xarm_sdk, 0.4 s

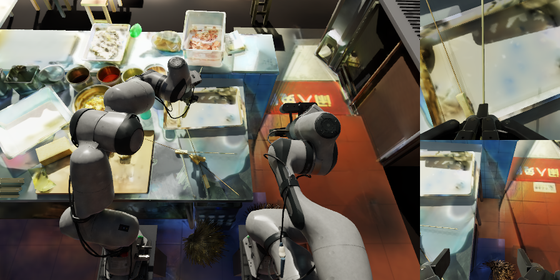R 350 -356 397, 48 0 -88, 4 -100 3, 89. L 669 53 175, 20 -8 -98, -29 -96 2, 2. Camera -184 -33 1255, 50 -2 -86, 0 -100 3
right.set_servo_cartesian([350.3, -356.3, 397.2, 178.3, -28.9, 2.9])
right.set_gripper_position(845)
left.set_servo_cartesian([668.7, 52.9, 175.2, 179.1, -12.1, -16.8])
left.set_gripper_position(20)

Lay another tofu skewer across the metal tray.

left.set_servo_cartesian([710.2, 54.9, 117.0, 179.6, -10.6, 2.4])
left.set_gripper_position(16)
